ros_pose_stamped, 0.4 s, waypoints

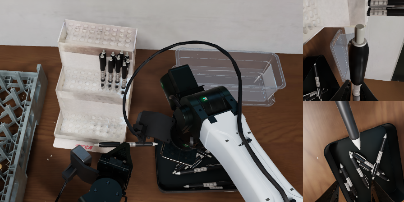R 321 -134 188, 17 6 -98, 94 -29 15, 32. L 326 -25 174, 92 -33 -21, 18 -10 98, 9. Camera 2 -7 879, 53 -10 -84, -4 -100 9
right_pose: {position: {x: 0.3208, y: -0.1343, z: 0.1875}, orientation: {x: 0.800, y: 0.593, z: 0.088, w: 0.029}}
right_gripper: {position: 0.0323}
left_pose: {position: {x: 0.3263, y: -0.0251, z: 0.1736}, orientation: {x: 0.642, y: 0.437, z: 0.373, w: 0.508}}
left_gripper: {position: 0.0094}

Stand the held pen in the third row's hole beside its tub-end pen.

right_pose: {position: {x: 0.3079, y: -0.2157, z: 0.1665}, orientation: {x: 0.967, y: 0.182, z: 0.178, w: 0.010}}
right_gripper: {position: 0.0336}
left_pose: {position: {x: 0.3659, y: 0.0126, z: 0.2268}, orientation: {x: 0.789, y: 0.130, z: 0.492, w: 0.345}}
left_gripper: {position: 0.0000}
